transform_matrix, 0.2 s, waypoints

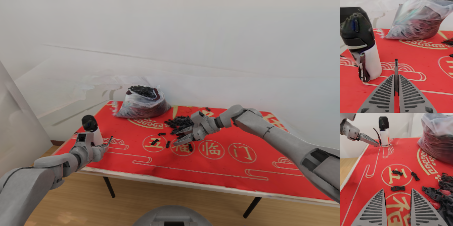R 449 -18 63, 18 77 -61, 97 -23 0, 68. L 399 366 54, 82 -2 -57, -2 -100 0, 9. Base. Camera -118 24 605, 84 0 -55, 0 -100 1
right matrix: 0.140 0.973 0.183 0.449 0.591 -0.230 0.773 -0.018 0.794 -0.001 -0.608 0.063; gripper: 0.068
left matrix: 0.565 -0.019 0.825 0.399 -0.010 -1.000 -0.017 0.366 0.825 0.002 -0.566 0.054; gripper: 0.009
base: 0.000 0.000 0.000

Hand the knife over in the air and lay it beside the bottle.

right matrix: 0.141 0.974 0.177 0.449 0.590 -0.226 0.775 -0.016 0.795 -0.005 -0.607 0.062; gripper: 0.069
left matrix: 0.568 -0.016 0.823 0.402 -0.004 -1.000 -0.016 0.366 0.823 0.005 -0.568 0.048; gripper: 0.000
base: -0.001 0.000 -0.001
